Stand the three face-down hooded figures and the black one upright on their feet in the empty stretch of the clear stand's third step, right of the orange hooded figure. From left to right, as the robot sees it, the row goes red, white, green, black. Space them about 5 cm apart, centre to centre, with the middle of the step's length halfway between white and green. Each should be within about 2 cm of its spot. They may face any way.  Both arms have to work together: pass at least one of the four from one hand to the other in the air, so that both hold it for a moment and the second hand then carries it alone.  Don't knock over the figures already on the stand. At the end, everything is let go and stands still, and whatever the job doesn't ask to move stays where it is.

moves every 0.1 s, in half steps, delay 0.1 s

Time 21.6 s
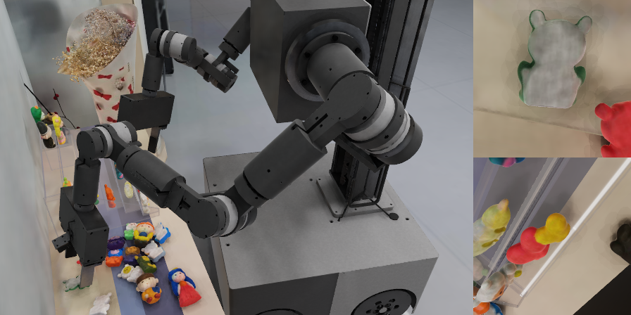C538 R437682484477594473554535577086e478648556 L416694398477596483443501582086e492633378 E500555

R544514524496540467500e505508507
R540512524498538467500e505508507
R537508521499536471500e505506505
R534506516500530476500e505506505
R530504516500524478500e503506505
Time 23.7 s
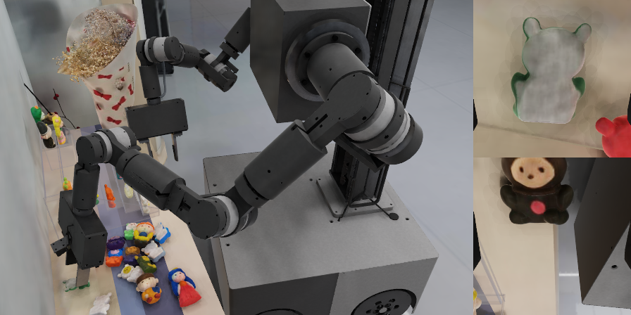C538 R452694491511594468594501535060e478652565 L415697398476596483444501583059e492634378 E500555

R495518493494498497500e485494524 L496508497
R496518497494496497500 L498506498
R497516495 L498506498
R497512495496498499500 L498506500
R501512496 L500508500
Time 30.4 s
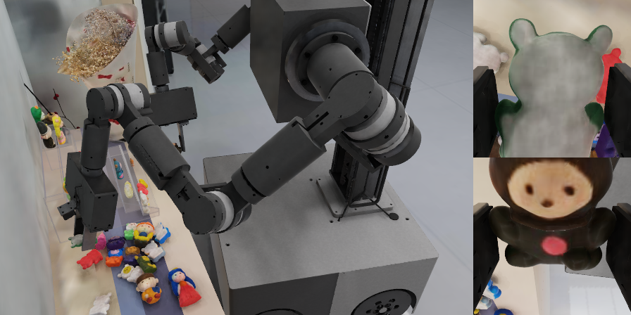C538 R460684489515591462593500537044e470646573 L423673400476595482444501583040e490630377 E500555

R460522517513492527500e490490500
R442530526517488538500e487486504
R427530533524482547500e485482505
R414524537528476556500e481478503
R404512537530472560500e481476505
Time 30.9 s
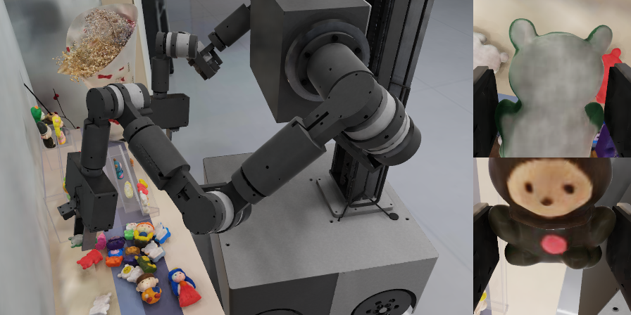C538 R445690496486597478583523550044e466642574 L423673400476595482444501583040e490630377 E500555

R400500536533468563500e481474505
R403486531537464566500e479474502
R413476521537460566500e481474503
R424468513537458564500e483476505
R438464503538456560500e483476505
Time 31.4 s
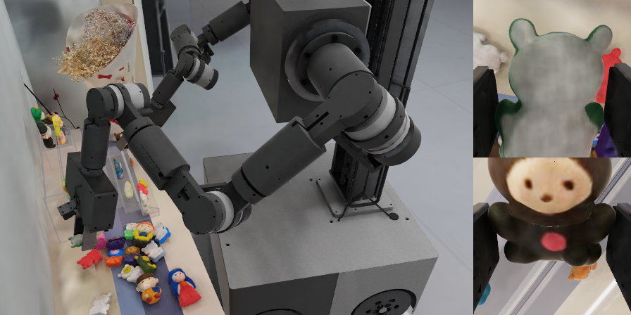C538 R422688503440580493544540580044e461636575 L423673400476595482444501583040e490630377 E500555

R456466496539456556500e485478503
R471470491536458549500e487482504
R486476487531462540500e489484506
R494482489528468534500e491488504
R500490490524472527500e493490503
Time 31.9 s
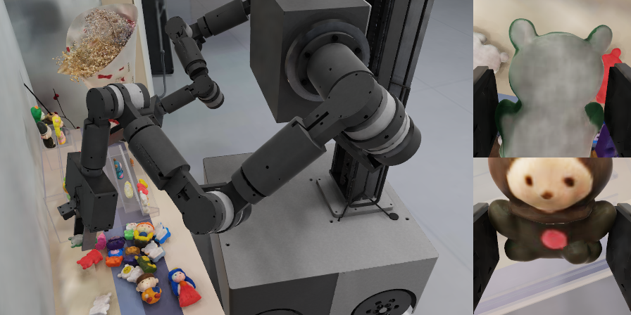C538 R411679501411543482488515598044e457630576 L423673400476595482444501583040e490630377 E500555

R506496491517480519500e495492503
R503498496510490512500e498496500
R500498498503496505500e500498502
hold
hold
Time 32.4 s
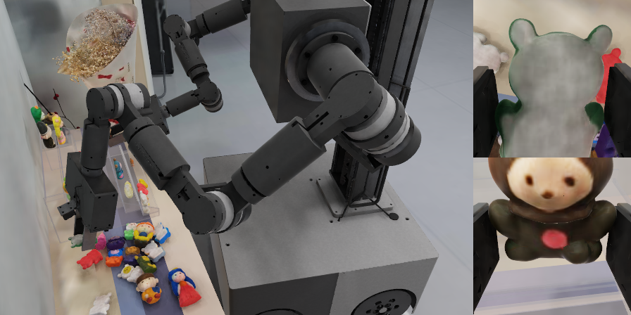C538 R412679500409534475474502597044e457629577 L423673400476595482444501583040e490630377 E500555

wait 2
R489502496
R479502492
R476500489e510518512
R474502489e516528515
R485504493
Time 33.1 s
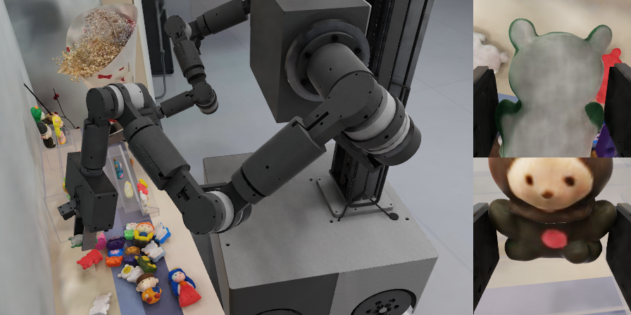C538 R408678498409533475474501596044e457630577 L423673400476595482444501583040e490630377 E500555

R496516499
R498524500
R500526500e523536510
R500528500e526538513
R502524500
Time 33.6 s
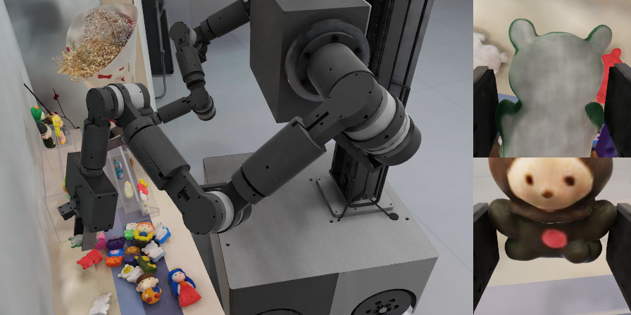C538 R406683497409533475474501596044e460635579 L423673400476595482444501583040e490630377 E500555

R502518500
R500520500
R500516500
R500510500e511516506
R500504500500500500514e511514508
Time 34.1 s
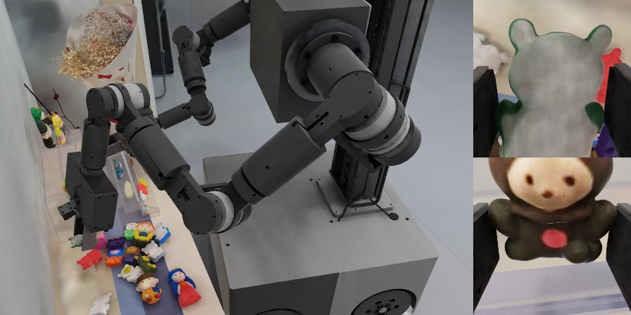C538 R406688498409533475474501597044e463638579 L423673400476595482444501583040e490630377 E500555

R502502500500500500513
hold
hold
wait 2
R506492503
R513482506
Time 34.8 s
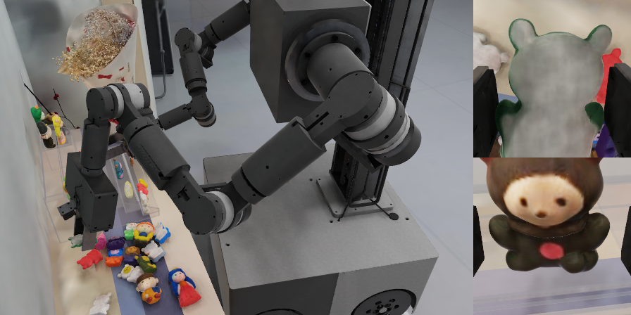C538 R406688497409533475474501596057e464640579 L423673400476595482444501583040e490630377 E500555

R515478505
R515478505
R515478505
R513482505
R511482506
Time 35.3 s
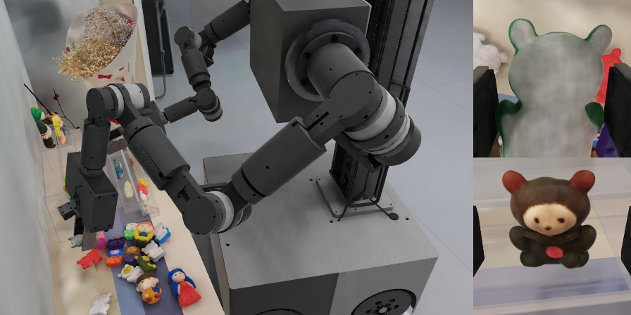C538 R411682498409533475473501596057e464640581 L423673400476595482444501583040e490630377 E500555

R513480506e506508511
R515478505e508510512
R515480505
R515480505
R513482505
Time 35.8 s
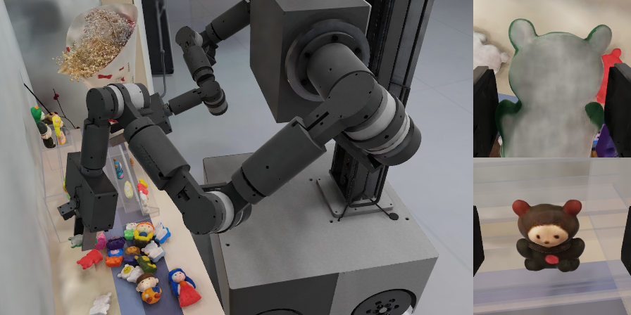C538 R414676500409533475474501596057e464641583 L423673400476595482444501583040e490630377 E500555

R506490503
hold
hold
hold
R503504496499500496500e500502500
R509510485494498487500e504506499
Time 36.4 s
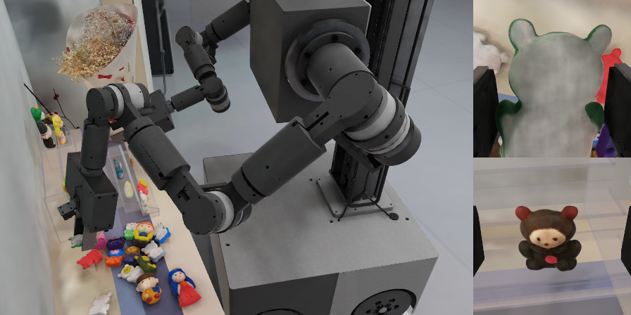C538 R416675500409533475474501596057e465641583 L423673400476595482444501583040e490630377 E500555

R515518472488498475500e508510499
R526522458484496467500e513516496
R537518444477494459500e517520497
R547512433468492451500e521524498
R555496425463490448500e525526498
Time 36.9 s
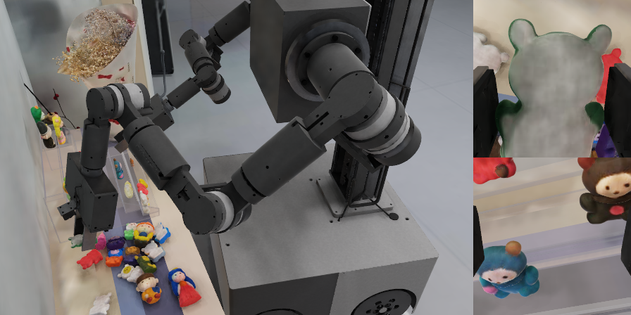C538 R422679490423554465474524593057e468644583 L423673400476595482444501583040e490630377 E500555

R556474419456490449500e527526497
R555456421452490451500e529528497
R550436428449490454500e531528498
R539422440450492460500e529526499
R527416454453494467500e527522499
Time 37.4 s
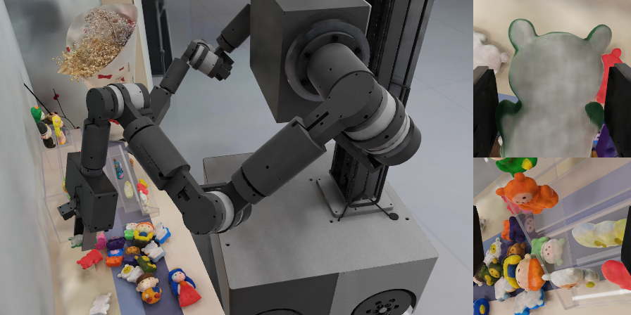C538 R436668470456559433487570570057e475651583 L423673400476595482444501583040e490630377 E500555

R516424468460496474500e524520500
R507438483469498482500e518514501
R504464491481498490500e512508500
R501488496494500497500e504504499
hold
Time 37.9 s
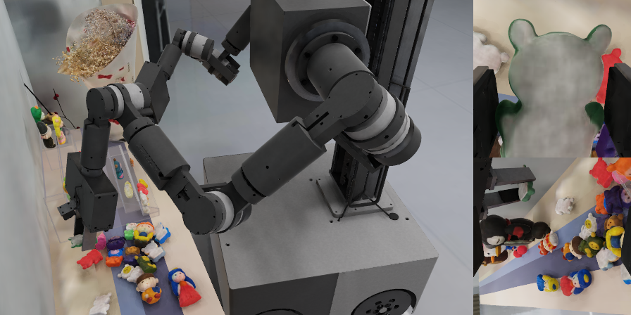C538 R439652463468544416499588547057e480655583 L423673400476595482444501583040e490630377 E500555

hold
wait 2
L501500504502502498500e500500502
L502500511502506498500e501502504
L504502521505514497500e501506506
L506504532507522495500e504510509
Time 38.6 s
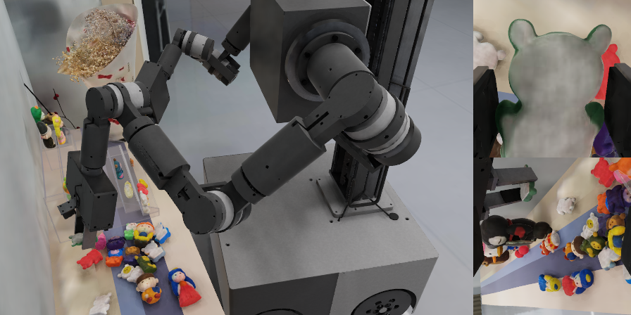C538 R439652463468544416499588547057e480655582 L424673401476596485447500585040e490630378 E500555

L509504540509526496500e506514513
L514502547511532496500e507516516
L515500554513538496500e507518516
L516500558514540499500e509518518
L517498562514542501500e511520520
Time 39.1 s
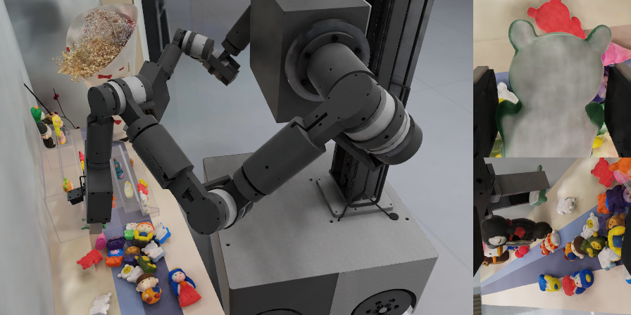C538 R439652463468544416499588547057e480655582 L427673414478597501475493597040e492634382 E500555

L519496562516546501500e510520524
L519492564518548503500e512522525
L519488562519548508500e514520525
L521484561519548510500e514522525
L520482559518546511500e513520527
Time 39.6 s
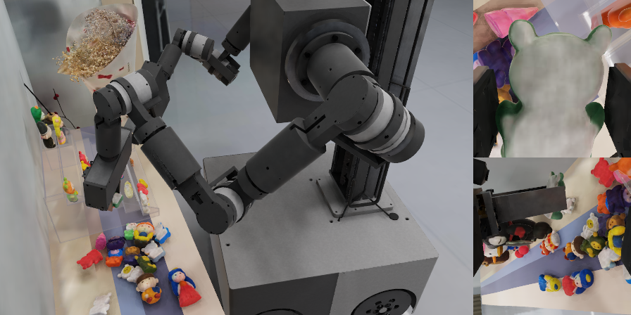C538 R439652463468544416499588547057e480655582 L432671431480595526521478595040e495640388 E500555

L518482554520544514500e515520527
L519480550519542516500e516520525
L518478546517538517500e514516523
L515478541517534517500e514516523
L514480535517532517500e514514523
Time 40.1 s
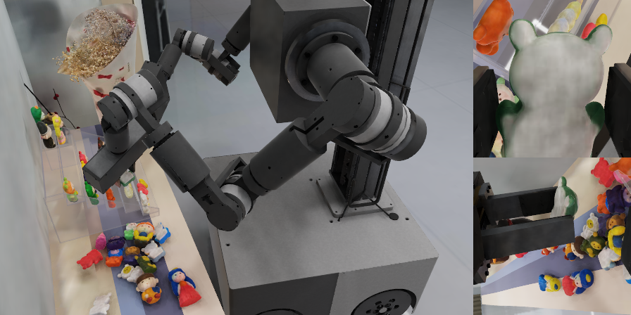C538 R439652463468544416499588547057e480655582 L436666445483585549561470573040e499644395 E500555

L513480531515528519500e514512521
L511482527511524516500e513512519
L509484520510520514500e509508516
L507486516510514514500e510508512
L506492511506510509500e509508508
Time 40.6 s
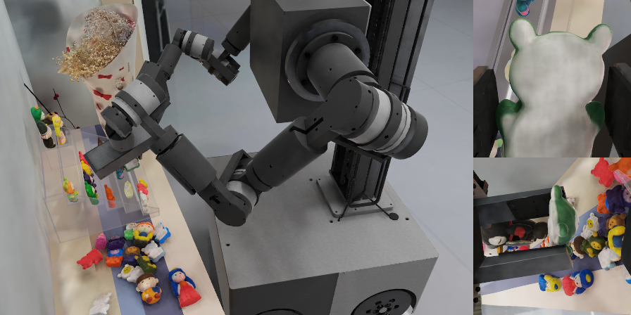C538 R439652463468544416499588547057e480655582 L439661452483576563581474553040e502647400 E500555

L503496507503506505500e503502505
Le502500502
hold
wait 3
R499508492500498498495
R499516482498496498495
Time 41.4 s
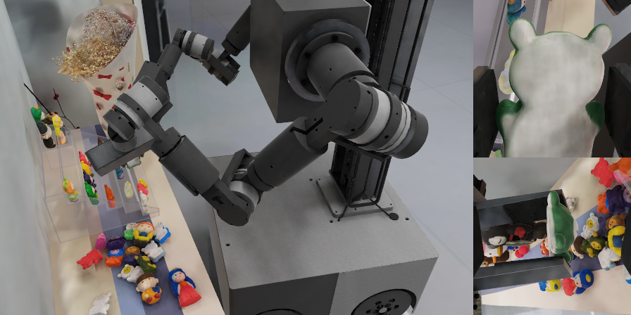C538 R439652463468545416499588547055e480655582 L440660453483574565584476549040e503648400 E500555

R500518480498496500494 Le496502465
R501512486500498498494 Le495500452
R497510485500500498494 L500504498
R494512479500500500494
R492512476 Le496496465
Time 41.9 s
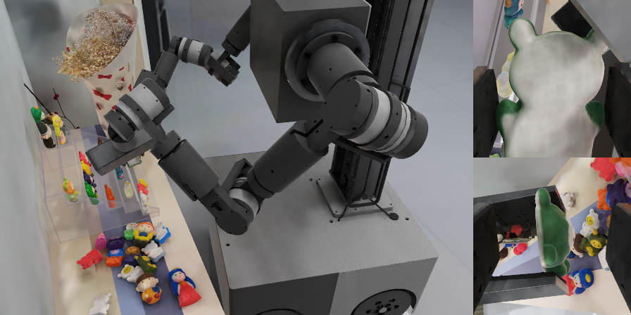C538 R439656458470545416500588547042e480655580 L440660454484573566584475549040e502648395 E500555

R493508480 Le495494452
R496506487
R498504491
R499502494500500500495
R500500498500500500495 Le497496481
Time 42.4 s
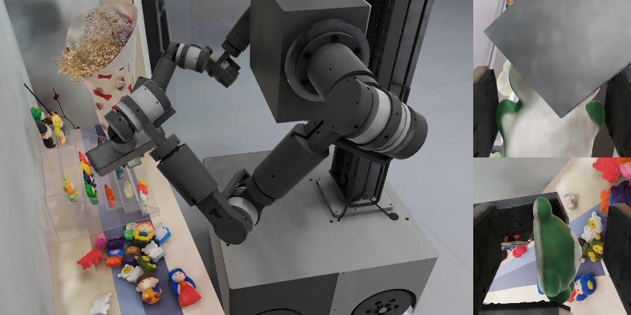C538 R437658454470545416500588547039e480655577 L440660453484574566584475549040e502647389 E500555

R500500500500500500494 Le497496481
R498500500500500500494
R498500500500500500494
R500500500500500502494
R500500500500500500494
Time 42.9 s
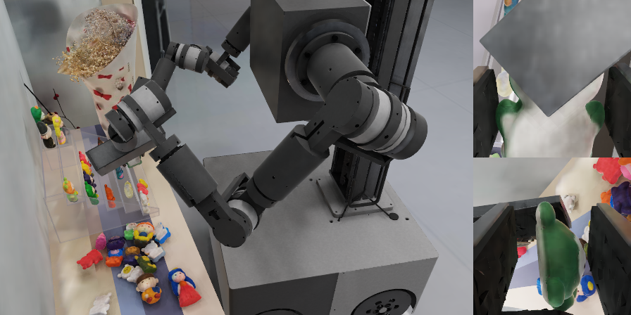C538 R437658454470545416500588547027e479655577 L440660454484574566584475549040e501647387 E500555

R500500500500500500494
R500500500500500500494
R500500500500500500494
R500500500500500500494
R500500500500500500495
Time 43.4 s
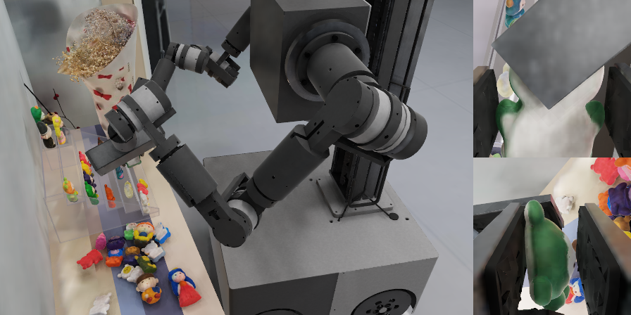C538 R437659454470545416500588547018e479655577 L440660454483573566584475549040e501647387 E500555

R500498500500500500495
R500500500500500500507
hold
hold
hold
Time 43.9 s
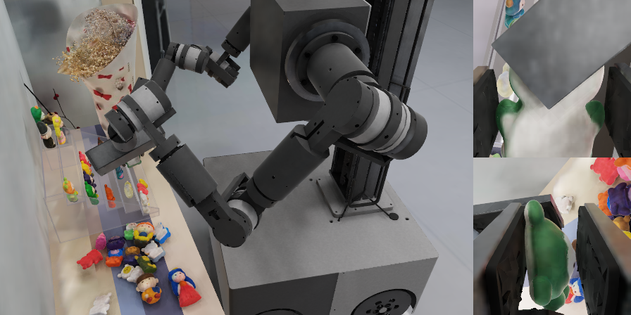C538 R437659454470545416500588548018e479655577 L440660454483573566584475549040e501647387 E500555

L500500500500500500517
L500500500500500500517
hold
hold
hold
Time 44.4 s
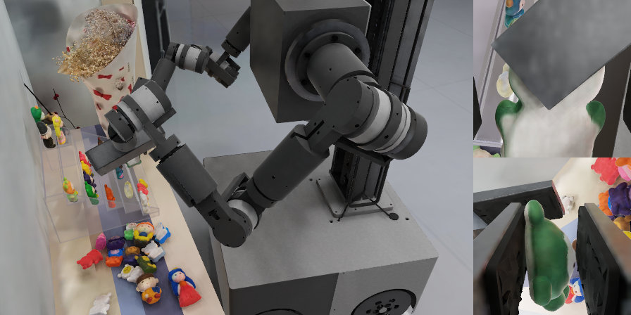C538 R437659454470545416500588547018e479654577 L440660454483573566584475549056e501647387 E500555

hold
R500498500 L501490494
L502482488
R502498500 L502482488502500500500
L502484488e497492471
R500498498 L502486490e496490467
L500488490502498502500
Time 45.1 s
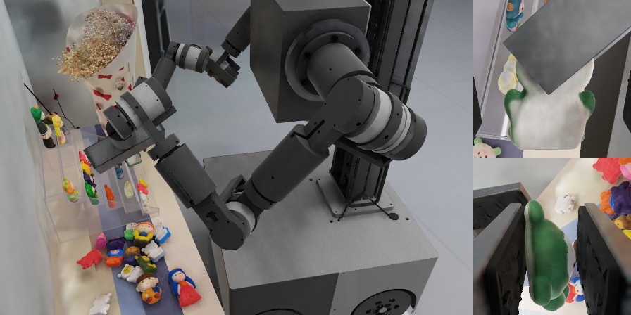C538 R437658454470545416500588547018e479654577 L440656452484573567584474548056e500645384 E500555

L499490494
L501490494500500500506
R500500502 L503492494500500500506
R500498500 L501492494
L501492496e497492481
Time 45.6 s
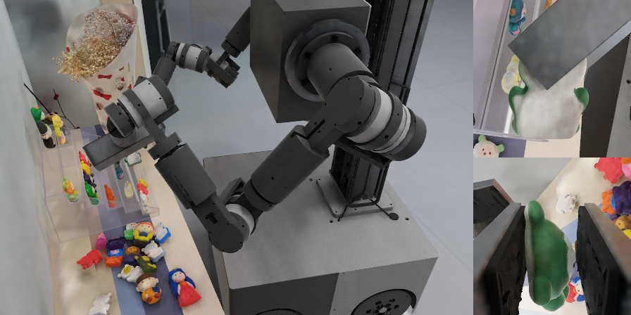C538 R437658454470545416499588547018e479654576 L441653450482572567584475549061e500644381 E500555

L501492496e497492481
L501494494
L501494496
L501494496
L501494496502500500500
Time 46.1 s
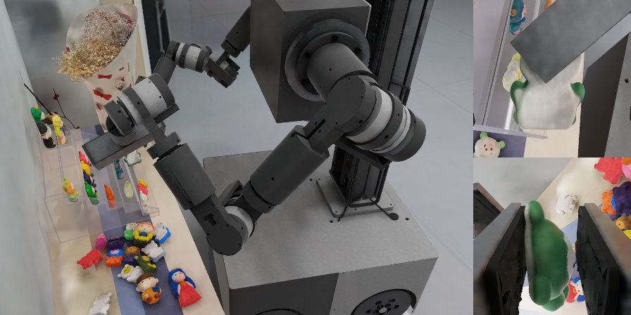C538 R437658454470545416499588547018e479654576 L441651449482572567584475549061e499643379 E500555

R500498500 L501494496
L501494496
L501494496
L500494498
L500494498
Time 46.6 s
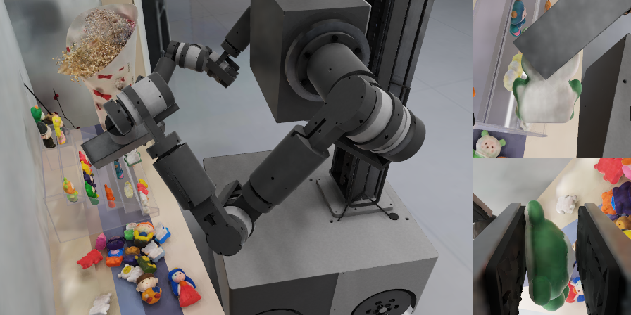C538 R437657454470545416499588547018e479654576 L441649448482571568584475548061e499642378 E500555

L501494496
L501496496
hold
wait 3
L498512491498500502500e503502492
L486544467485504503500e504496476
